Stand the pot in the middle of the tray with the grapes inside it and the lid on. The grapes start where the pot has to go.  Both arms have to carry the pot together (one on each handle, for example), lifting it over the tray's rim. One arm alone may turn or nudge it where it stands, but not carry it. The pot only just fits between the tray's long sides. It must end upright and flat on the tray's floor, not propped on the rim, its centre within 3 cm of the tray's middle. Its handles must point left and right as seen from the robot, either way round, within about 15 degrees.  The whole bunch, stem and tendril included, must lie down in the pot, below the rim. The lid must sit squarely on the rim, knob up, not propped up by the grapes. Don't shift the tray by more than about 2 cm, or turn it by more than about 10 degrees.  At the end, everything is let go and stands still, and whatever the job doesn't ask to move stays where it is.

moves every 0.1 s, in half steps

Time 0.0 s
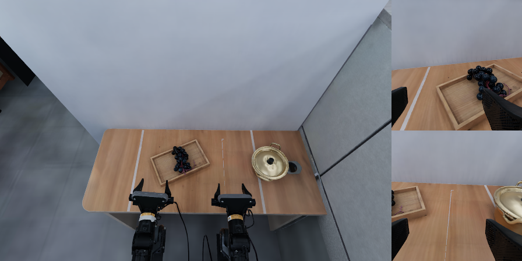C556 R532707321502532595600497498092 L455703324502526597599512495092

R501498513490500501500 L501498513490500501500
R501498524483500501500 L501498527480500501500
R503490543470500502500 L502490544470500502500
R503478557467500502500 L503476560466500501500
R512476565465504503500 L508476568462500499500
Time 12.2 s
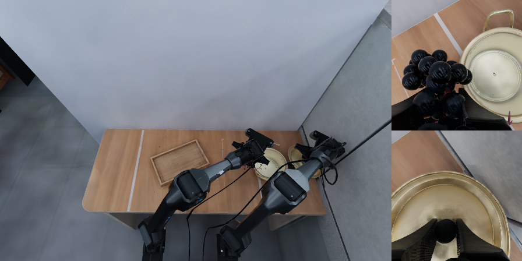C556 R622714353514594530581507442023 L557711358520590540583506445034

R628452463512518457500 L582500497507516500500
R628452463513518458500 L558502496504512501500
R628452463513518458500 L558502496507512500500
R628452463512518457500 L557500497508512498500
R628452463512518457500 L562498498509514497500
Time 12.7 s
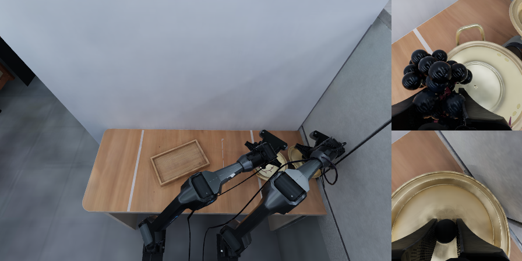C556 R622714353514594530581507442023 L572712358525587542578508438034

R628452463513518458500 L547498495507512497500
R628452463513518458500 L541498496509512489500
R628452463513518458500 L535496497513512484500
R628452463513518458500 L536494500515512481500
R628452463513518458500 L535488502513510480500
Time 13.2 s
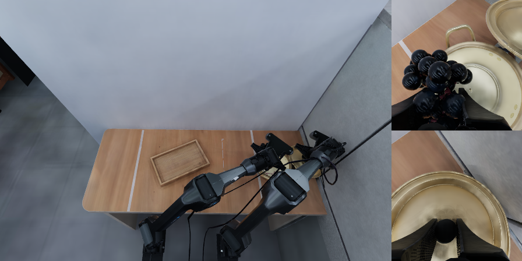C556 R622714353514594530581507442023 L579714357531584544573509432034

R628452463512518457500 L532482499511508483500
R628452463513518458500 L529482500509506487500
R628452463513518458500 L527484499508504488500
R628452463513518458500 L526486498507504490500
R628452463513518458500 L524488499504504491500
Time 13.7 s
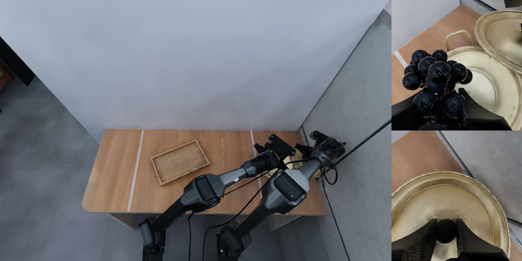C556 R622714353514594530581507442023 L583713357537580547571508430034

R627452464513518458500 L520490499503504492500
R628452463513518458500 L516490501503504492500
R628452463513518458500 L514488500503502492500
R628452463513518458500 L514488500503502492500
R628452463513518458500 L514488500503502492500
R628452463513518458500 L514488500503502492500
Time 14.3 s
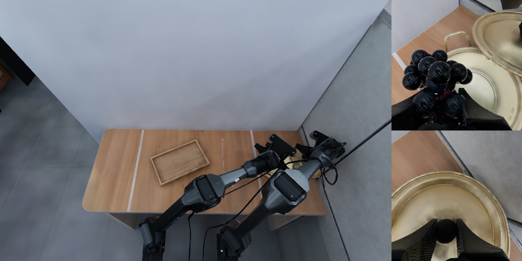C556 R622714353514594530581507442023 L584713357539579547571508430034

R628452463513518458500 L513490499502502494500
R628452463513518458500 L508492498
R628452463513518458500 L506494499
R628452463513518458500 L503496499
R628452463513518458500
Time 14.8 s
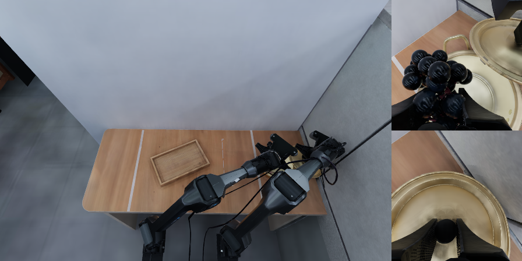C556 R622714353514594530581507442023 L585712357541578548570507429034

R627452464513518458500
R627452464513518458500
R599460463513518458500
R570468463513518458500
R543476464513518458500
R538472468510516463500
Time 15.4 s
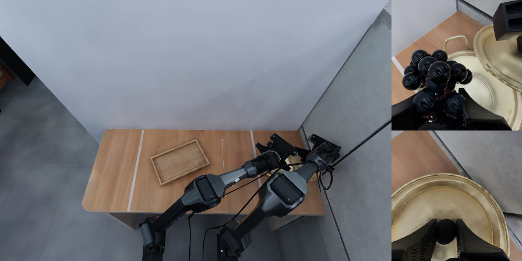C556 R622716350523592531579501438023 L585712357541578548570507429034

R537466474504518476500
R529464481501522488500
R516468479496530502500
R502470475492534512500
R494476458493540514500 L500496500
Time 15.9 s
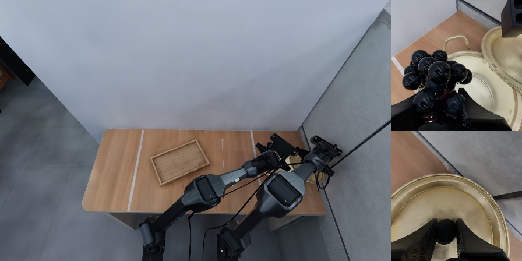C556 R622714346526594523568499427023 L585712357541578548570507429034

R487486443492542516500 L500490500
R487492426495540511500 L498486499
R491488412499536504500 L497488498
R497488404503532499500 L495492497
R503486427502524497500 L495496497
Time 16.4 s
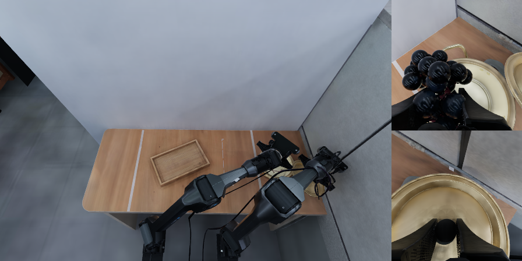C556 R619714330525596513548499412023 L587708358543576549571505429034

R504482436506518492500 L502500494494502501500
R503480442507514490500 L507508493493502500500
R502480443507514490500 L510510492491500499500
R503482449506512492500 L506512494493500500500
R503482459506508492500 L503512495492500502500
